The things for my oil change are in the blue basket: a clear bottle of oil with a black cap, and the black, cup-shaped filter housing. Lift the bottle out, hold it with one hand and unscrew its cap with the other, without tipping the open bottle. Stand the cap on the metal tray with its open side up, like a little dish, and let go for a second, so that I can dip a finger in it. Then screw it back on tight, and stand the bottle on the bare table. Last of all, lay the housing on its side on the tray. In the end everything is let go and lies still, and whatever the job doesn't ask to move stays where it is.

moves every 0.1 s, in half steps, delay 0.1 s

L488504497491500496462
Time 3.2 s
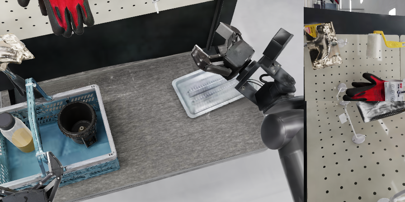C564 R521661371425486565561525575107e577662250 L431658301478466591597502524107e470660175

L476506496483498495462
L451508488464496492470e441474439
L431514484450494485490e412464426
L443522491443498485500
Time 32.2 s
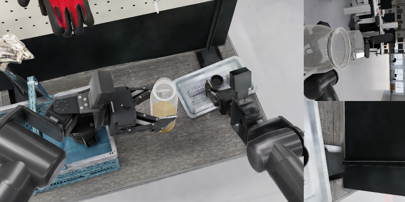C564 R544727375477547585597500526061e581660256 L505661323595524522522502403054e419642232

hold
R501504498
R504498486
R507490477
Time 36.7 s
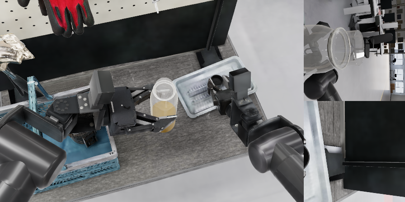C564 R543727375477547585597500526039e585659258 L505661323595524522522502403054e419642232

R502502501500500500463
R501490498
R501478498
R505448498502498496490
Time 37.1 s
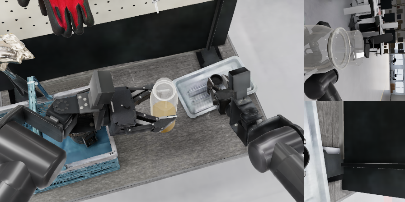C564 R542726375476547585596500527039e586658257 L505661323595524522522502403054e419642232

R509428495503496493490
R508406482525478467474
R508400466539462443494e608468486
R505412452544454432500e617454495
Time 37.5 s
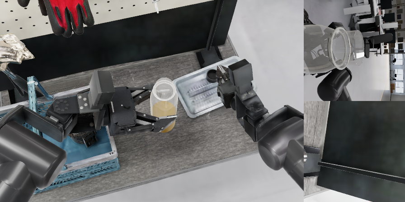C564 R543708373475540588591480535000e597656254 L505661323595524522522502403054e419642232

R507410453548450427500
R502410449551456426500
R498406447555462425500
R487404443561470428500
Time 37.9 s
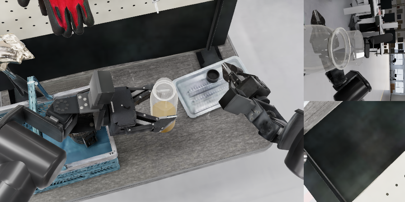C564 R542688364463522590551424540000e617645255 L505661323595524522522502403054e419642232

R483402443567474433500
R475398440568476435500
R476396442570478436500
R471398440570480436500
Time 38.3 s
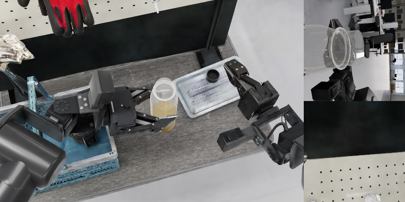C564 R538666352451498587499400497000e628635257 L505661323595524522522502403054e419642232

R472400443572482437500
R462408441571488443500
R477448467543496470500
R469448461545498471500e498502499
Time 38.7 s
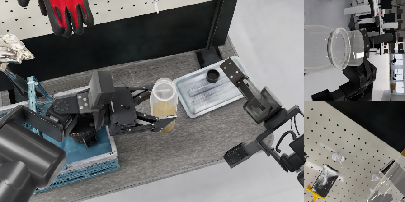C564 R531647340437480575463423449000e631629260 L505661323595524522522502403054e419642232

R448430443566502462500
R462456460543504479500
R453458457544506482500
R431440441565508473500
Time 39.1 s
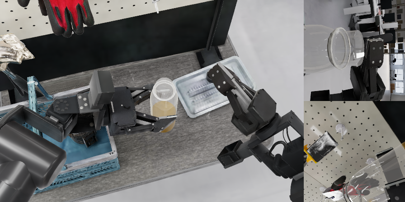C564 R522636330433467566449456426000e629632261 L505661323595524522522502403054e419642232

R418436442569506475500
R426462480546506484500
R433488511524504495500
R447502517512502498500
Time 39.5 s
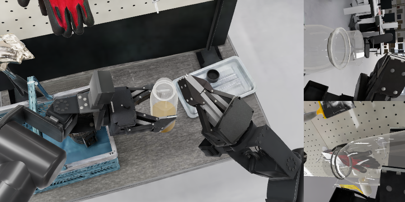C564 R506628321428455553442496419000e622638264 L505661323595524522522502403054e419642232

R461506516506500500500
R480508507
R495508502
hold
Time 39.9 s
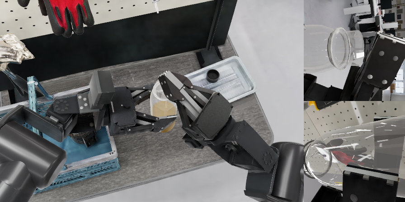C564 R500630323428453552441500419000e615643266 L505661323595524522522502403054e419642232

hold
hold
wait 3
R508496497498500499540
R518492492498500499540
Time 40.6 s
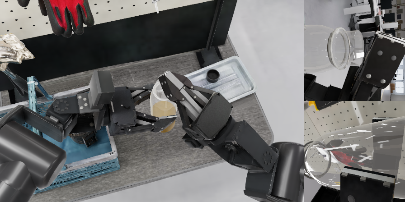C564 R500629323428453551442500419005e615642266 L505661323595524522522502403054e419642232

R546488489490500502540
R566486487485500505533
R584516518462496514521
R594548555436494523510
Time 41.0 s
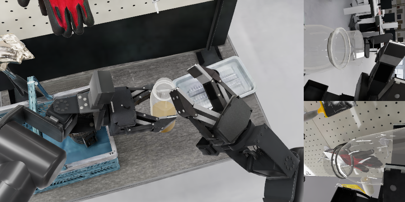C564 R510627322430455555443488418056e623637263 L505661323595524522522502403054e419642232

R590570566426494527500
R581572566427494530500
R547544537458496517500
R541546537458500523500
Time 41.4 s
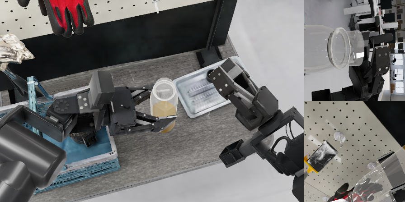C564 R527640335434473570454440434062e630630261 L505661323595524522522502403054e419642232

R529542529463502521500
R533550535459502526500
R528540531464502524500
R528556538455510535500
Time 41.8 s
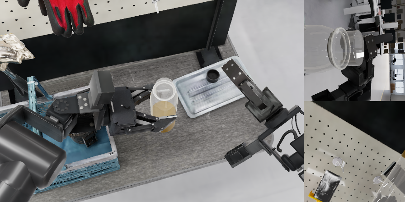C564 R534650342439484578467416457062e632628260 L505661323595524522522502403054e419642232

R531592550432516558500
R528602553427520565500
R527600555427522565500
R525600554431524567500e466552477
